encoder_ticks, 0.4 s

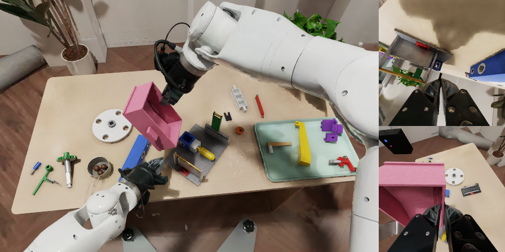R joints 26 -77 -36 -65 89 35 50, 502 64 283, -1 52 -86, 97 -20 -13, 3. L joints 88 -36 -48 -116 114 -7 -18, 423 93 85, 76 -46 -45, 35 88 -32, 0. Camera 83 16 816, 53 -2 -85, -5 -100 0
2342,1171,1633,1306,3065,2443,2613,3,3051,1642,1506,733,3347,1969,1844,0

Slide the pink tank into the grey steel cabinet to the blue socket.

2413,1218,1597,1206,2952,2409,2665,0,2986,1626,1563,797,3449,1908,1904,0
